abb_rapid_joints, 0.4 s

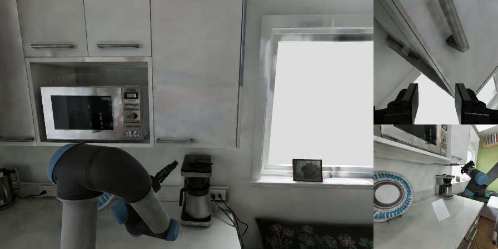R joints -199 -79 134 -259 -115 -56, 454 -120 444, 66 -66 37, -68 -31 67, 32. Camera -419 -169 803, 98 -1 -19, -1 -100 0
MoveAbsJ [-198.6,-78.9,134.5,-259.2,-114.7,-56.1], vmax, fine, tool0;
g_MoveTo 31.6;

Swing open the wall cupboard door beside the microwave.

MoveAbsJ [-209.5,-67.2,125.3,-281.5,-93.9,-62.1], vmax, fine, tool0;
